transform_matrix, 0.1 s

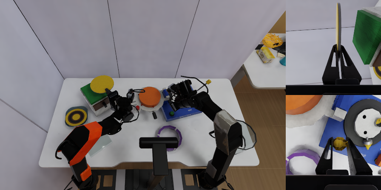R 368 -143 143, 44 25 -86, 59 -80 7, 24. L 385 217 241, 80 59 -8, -8 -2 -100, 5. Camera -81 49 943, 53 -2 -85, -1 -100 2
right matrix: 0.678 0.590 0.438 0.368 0.540 -0.805 0.246 -0.143 0.498 0.070 -0.864 0.143; gripper: 0.024
left matrix: 0.592 -0.080 0.802 0.385 -0.805 -0.021 0.592 0.217 -0.030 -0.997 -0.077 0.241; gripper: 0.005

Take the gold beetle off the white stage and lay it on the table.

right matrix: 0.650 0.654 0.387 0.338 0.614 -0.752 0.239 -0.130 0.448 0.083 -0.890 0.162; gripper: 0.000
left matrix: 0.593 -0.063 0.803 0.383 -0.805 -0.038 0.591 0.217 -0.007 -0.997 -0.073 0.247; gripper: 0.000
